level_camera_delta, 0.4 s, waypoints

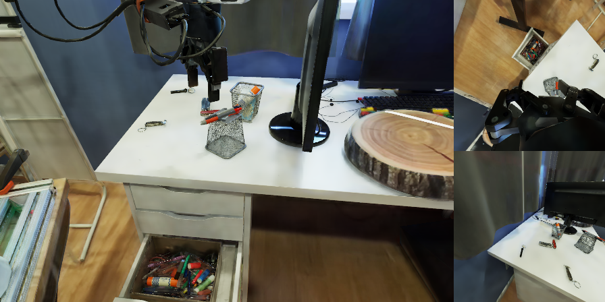R -51 243 552, -2 100 -4, -52 3 85, 88. Camera 489, -1 57 82, 100 1 0

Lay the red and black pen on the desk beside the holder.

R532559647505485499500
